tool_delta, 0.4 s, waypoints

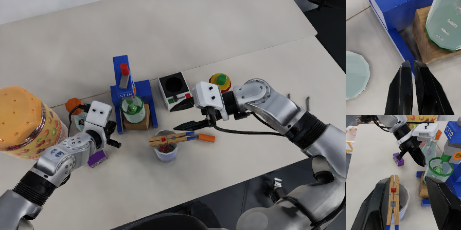R 9 477 197, -92 36 -14, -16 -3 99, 37. L -170 621 241, 26 70 67, 94 -1 -35, 2. Camera 680, 0 92 40, 100 0 0

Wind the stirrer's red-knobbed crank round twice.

R551587528488495509496 L500500500500500500499
